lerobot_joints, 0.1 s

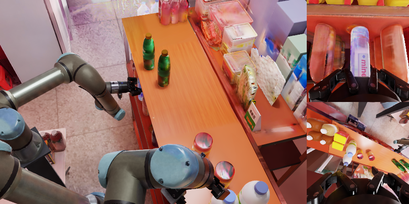R joints 45 -126 110 -96 -70 -40, 381 -365 805, 49 2 -87, 0 100 2, 88. L joints 101 10 65 -240 -123 9, 750 439 137, 90 -37 -22, 38 93 0, 58. Camera 79 -512 1539, 37 47 -80, 79 -62 0
{"right_j1.pos": 45.1, "right_j2.pos": -125.9, "right_j3.pos": 110.4, "right_j4.pos": -96.1, "right_j5.pos": -69.6, "right_j6.pos": -40.3, "right_grip.pos": 100, "left_j1.pos": 100.9, "left_j2.pos": 10.2, "left_j3.pos": 64.6, "left_j4.pos": -240.0, "left_j5.pos": -122.7, "left_j6.pos": 8.7, "left_grip.pos": 67}

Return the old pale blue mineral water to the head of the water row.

{"right_j1.pos": 45.1, "right_j2.pos": -125.9, "right_j3.pos": 110.4, "right_j4.pos": -96.1, "right_j5.pos": -69.6, "right_j6.pos": -40.3, "right_grip.pos": 100, "left_j1.pos": 101.0, "left_j2.pos": 10.7, "left_j3.pos": 63.8, "left_j4.pos": -239.6, "left_j5.pos": -123.1, "left_j6.pos": 8.8, "left_grip.pos": 21}
